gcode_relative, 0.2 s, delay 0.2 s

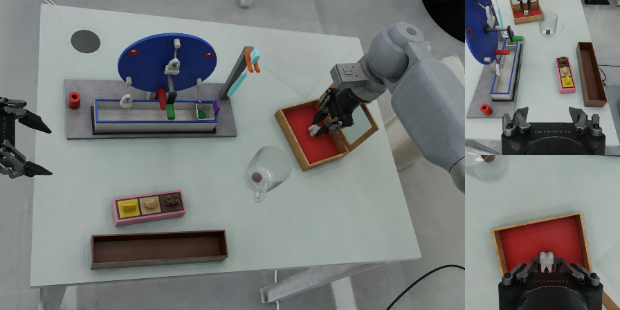R 625 -349 22, 0 5 -100, 99 11 0, 23. L 501 220 150, 3 -64 -76, -100 -4 -1, 72. Camera 161 195 880, 40 -33 -86, -13 -94 31

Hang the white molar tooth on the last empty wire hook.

T1 G91 G1 X-1.1 Y15.4 Z20.5 A-2.2 B-2.7 C3.9 S8.5
